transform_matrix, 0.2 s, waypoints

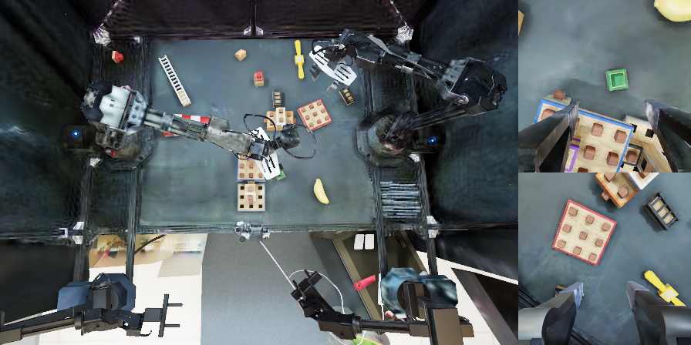R 152 -224 151, 1 4 -100, 67 74 3, 47. L -102 -61 144, 4 -41 -91, -94 -33 11, 55. Camera -310 -5 1035, 19 -1 -98, -1 -100 1
right matrix: -0.743 0.669 0.007 0.152 0.669 0.743 0.036 -0.224 0.019 0.032 -0.999 0.151; gripper: 0.047
left matrix: 0.348 -0.937 0.043 -0.102 -0.848 -0.334 -0.412 -0.061 0.400 0.107 -0.910 0.144; gripper: 0.055

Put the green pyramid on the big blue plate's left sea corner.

right matrix: -0.676 0.737 -0.017 0.156 0.737 0.676 0.001 -0.262 0.012 -0.012 -1.000 0.131; gripper: 0.048
left matrix: 0.375 -0.924 0.077 -0.124 -0.872 -0.380 -0.308 -0.068 0.314 0.048 -0.948 0.113; gripper: 0.054
